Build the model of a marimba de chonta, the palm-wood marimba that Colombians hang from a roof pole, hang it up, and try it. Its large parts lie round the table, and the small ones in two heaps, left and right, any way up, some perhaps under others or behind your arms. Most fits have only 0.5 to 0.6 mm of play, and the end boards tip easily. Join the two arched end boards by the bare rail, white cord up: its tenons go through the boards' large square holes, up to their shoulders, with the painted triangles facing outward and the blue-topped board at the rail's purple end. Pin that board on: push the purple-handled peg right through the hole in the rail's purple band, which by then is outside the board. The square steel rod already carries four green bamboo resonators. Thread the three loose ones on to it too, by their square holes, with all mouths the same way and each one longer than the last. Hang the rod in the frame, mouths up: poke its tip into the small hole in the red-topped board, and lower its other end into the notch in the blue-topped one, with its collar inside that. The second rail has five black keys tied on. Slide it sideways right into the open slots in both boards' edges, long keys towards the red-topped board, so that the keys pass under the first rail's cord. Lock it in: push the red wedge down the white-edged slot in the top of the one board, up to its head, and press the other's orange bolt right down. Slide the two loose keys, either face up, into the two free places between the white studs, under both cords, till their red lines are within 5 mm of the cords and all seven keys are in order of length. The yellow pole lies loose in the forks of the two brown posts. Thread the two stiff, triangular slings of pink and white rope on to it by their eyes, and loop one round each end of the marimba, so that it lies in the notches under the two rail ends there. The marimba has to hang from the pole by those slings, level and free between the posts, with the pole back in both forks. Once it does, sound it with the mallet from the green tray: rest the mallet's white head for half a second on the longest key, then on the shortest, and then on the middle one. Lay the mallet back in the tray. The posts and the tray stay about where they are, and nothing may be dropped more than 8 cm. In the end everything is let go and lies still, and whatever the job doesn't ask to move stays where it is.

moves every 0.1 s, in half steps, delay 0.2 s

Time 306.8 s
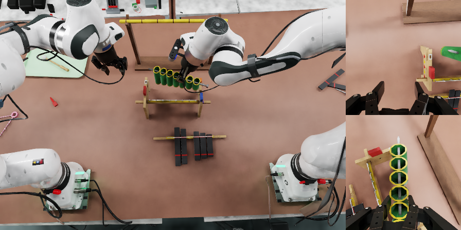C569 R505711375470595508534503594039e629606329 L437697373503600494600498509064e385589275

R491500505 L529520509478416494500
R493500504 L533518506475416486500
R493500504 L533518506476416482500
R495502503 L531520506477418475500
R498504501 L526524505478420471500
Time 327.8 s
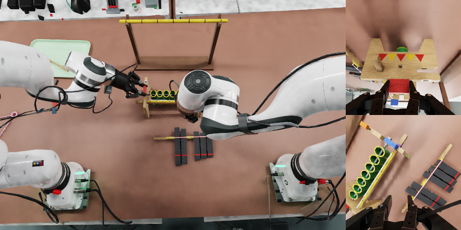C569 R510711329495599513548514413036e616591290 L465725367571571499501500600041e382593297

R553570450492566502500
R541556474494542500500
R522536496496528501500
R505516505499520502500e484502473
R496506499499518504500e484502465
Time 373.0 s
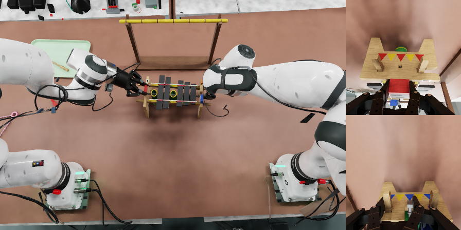C569 R537736369471596502493500400056e596598288 L466725369570571497504500600041e382594299

R501508498499500498516
R499506498499500498508
hold
R497490503
R496488499
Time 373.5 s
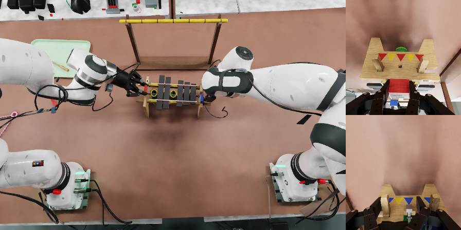C569 R538739369474596503494501400072e595599288 L466725369570571497504500600041e382594299

R499488498
R501490496
R501492496
R500492494
R504474493
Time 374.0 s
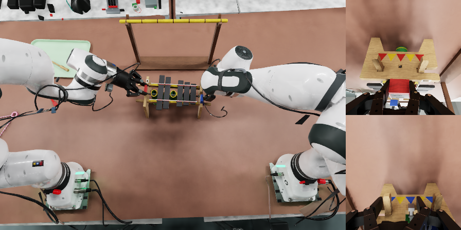C569 R537738370473596503494501400072e595599288 L466725369570571497504500600041e382594299

R510456491
R518442489
R524436483
R527436476
R526438474
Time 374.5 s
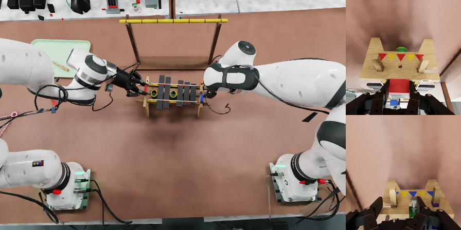C569 R538731372472596504493502400072e601596288 L466725369570571497504500600041e382594299

R514444482496498493500
R497450490496498486500
R482462503498498478500
R472472518500498471500
R470482529504498468500
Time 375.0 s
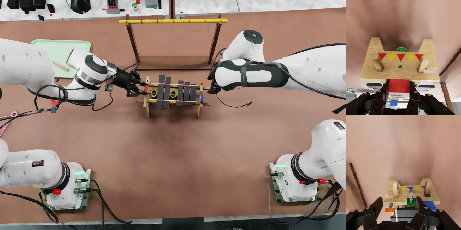C569 R540720370476597500493498400072e612592289 L466725369570571497504500600041e382594299

R480494532509500471500e421526478
R489504534511500470460e420528480
R494508533509500473460
R496506532507500473460
R494502533508500475460
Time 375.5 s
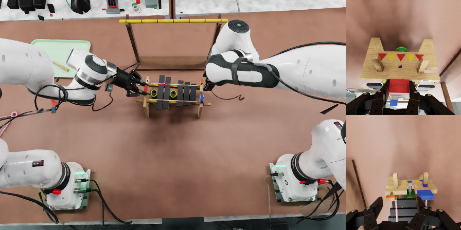C569 R535716372485599498494497400057e606594287 L466725369570571497504500600041e382594299

R494500533508500475460
R492502531508500475468
R495504528508500477479
R500506525507500479493
R503508520508500483500
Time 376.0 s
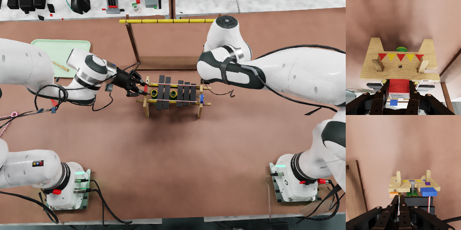C569 R533715374492600497494497400000e599597286 L466725369570571497504500600041e382594299

R507510517507500486500
R506508515507500488500
R508508514507500488500
R505506511506500490500
R502506508504500493500
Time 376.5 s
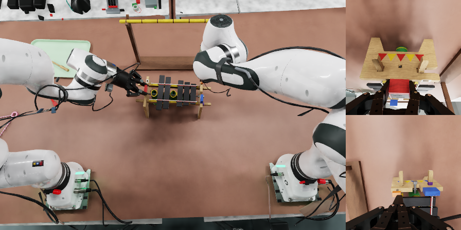C569 R533715376497600499494499400000e596598286 L466725369570571497504500600041e382594299

R502504506
hold
hold
hold
R499496498
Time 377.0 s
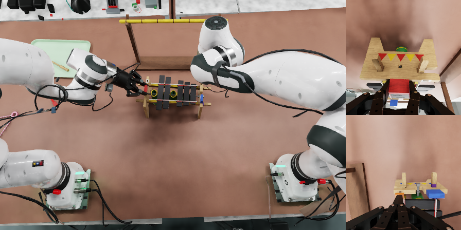C569 R533716377500600501494501400000e594599285 L466725369570571497504500600041e382594299

R499498496
R499498496
R499498496
R499498496
R499498496
R499510498
R500522500498502501500
R501528502
R501532502
R501534504
R497536503
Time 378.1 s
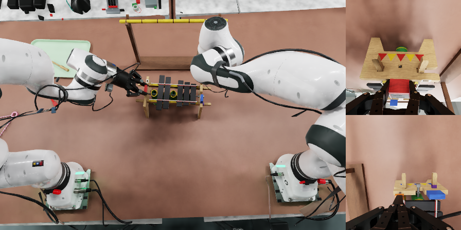C569 R534718377501600500494500400000e594600286 L466725369570571497504500600041e382594299

R495530503
R493530504
R491532506502502506500
R491530506502502506500
R491534506502502506500
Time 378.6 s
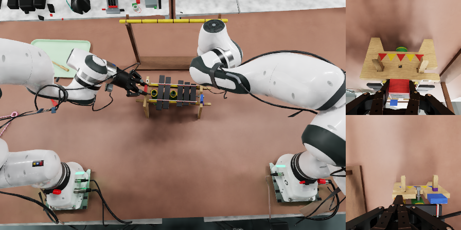C569 R534721377503600500493500400000e592601286 L466725369570571497504500600041e382594299

R491536506503500505500
R491534506503500505500
R493530506503500505500
R493526506502500506500
R493524506502500508500
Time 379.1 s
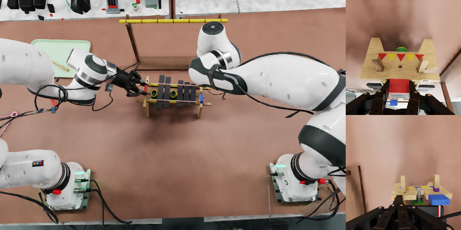C569 R534723377503600500493500400000e591602287 L466725369570571497504500600041e382594299

R493522506502500508500
R495520505502500508500
R497518505
R501514504
R503512503
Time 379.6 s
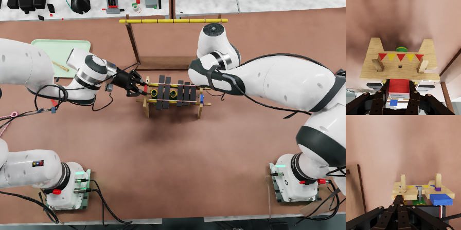C569 R533724377500600500492500400000e590602287 L466725369570571497504500600041e382594299

R502512501
R502512501
R504512501
R504512501
R504512501
R504512501
R504512501
R504512501
R504512501
R502488501
R502464501 L500500500
R502434501 L500500500500500500520
R502404499 L500500500500500500520
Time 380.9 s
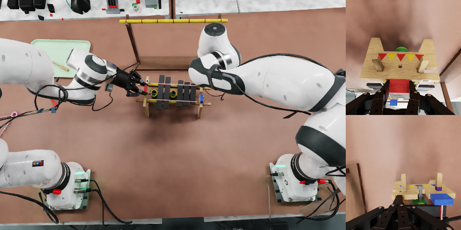C569 R533724378499600500492500400000e591602286 L466725369570571497504500600041e382594299

R543412515499492496540 L480480501500500500520
R586432533497488495540 L459462503500502500513
R628466550494484493540 L413462501504508507500
R653492558494480493540 L372476495507514517500
R664510555494478493533 L334504483509524527500
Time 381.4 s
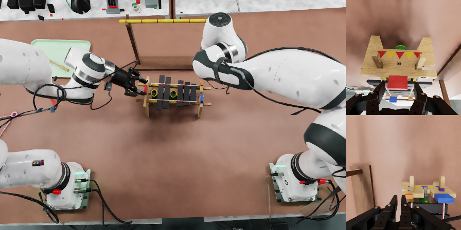C569 R541715385501600504497504400024e594599287 L463720371572569497504500600061e381593296

R664514553496476493520 L317524475509528533500
R660514546497476495508 L313536474512532536500
R656512541499476496500e570476537 L315540474514534536500
R656510532499478496500e575474533 L317542475515538533494
R656508526499478498500 L319542474515538533494
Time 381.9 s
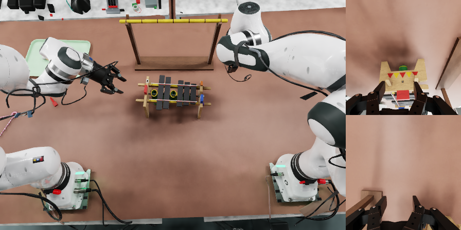C569 R573720398506600502510502401057e600598294 L432722371559581493519494598061e378590288

R652508519498478501500 L317540475513538534494
R654508516498478501500 L318540477513538534500
R656508510498478501500 L318538479514540536500
R657508505500480500500 L319538481516540535500
R657508497500480500500 L317540483518540535500
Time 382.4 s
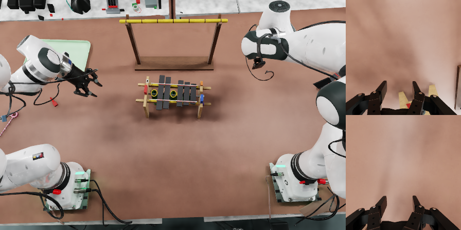C569 R605725405509600503522501402057e607597301 L399729369541591490539492592054e375589286

R656510489500480500500 L318540485518540535500
R655510483500478500500 L322540484516538535500
R654510479500478500500 L328538486515538533500
R652510473500478500500 L344538489515536531500
R651512469501478502500 L357538491512534528500
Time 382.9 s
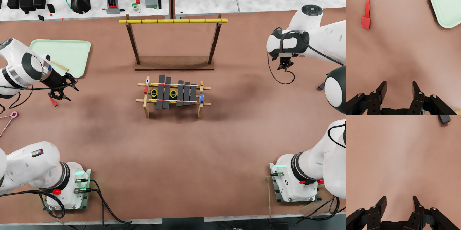C569 R639730406512599505533501405057e613596306 L365735367520598494558493581054e371589286

R646514465502478501500 L376538494511532524500
R640516460503478503500 L391540496508530523500
R629516455503480503500 L408540498507528519500
R619516451503480505500 L421538499504526515500
R603512453506482507500e574488497 L449532501503520512500
